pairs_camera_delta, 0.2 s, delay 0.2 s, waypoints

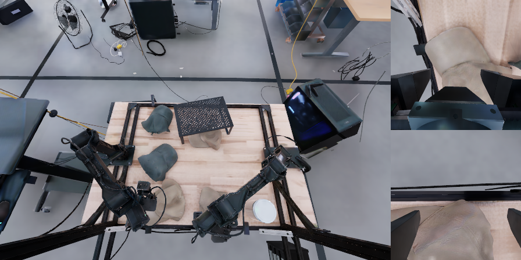R 76 423 685, -8 74 67, -100 -4 -7, 80. L -236 352 718, 8 53 84, 10 -85 52, 80. Camera 927, 0 -43 -90

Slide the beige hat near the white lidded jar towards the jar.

R: position x=+4 y=+8 z=-4 rotation rx=-0.6 ry=-1.2 rz=-1.3 | L: position x=+0 y=-1 z=+0 rotation rx=+0.0 ry=+0.1 rz=+0.1
